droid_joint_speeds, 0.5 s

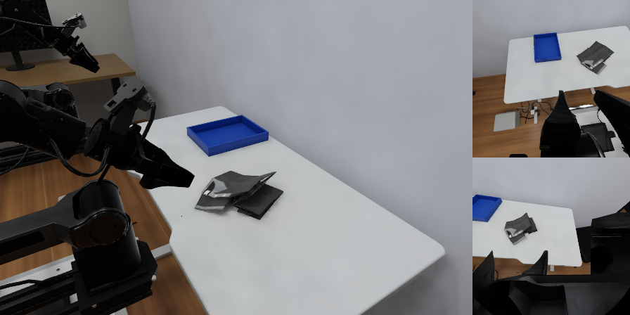R joints -2 0 -24 0 70 -8, 112 -312 339, 79 -4 -61, 4 -99 12, 100. L joints 2 13 -33 -7 72 9, 109 293 374, 67 -8 -74, -13 -99 -1, 54. Camera -19 -734 602, 45 74 -50, 85 -52 0

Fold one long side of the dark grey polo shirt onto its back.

[0.00, 0.00, 0.00, 0.00, 0.00, 0.00, 0.00, -0.33, 0.93, -0.59, 0.08, 0.00, -0.43, 0.72]
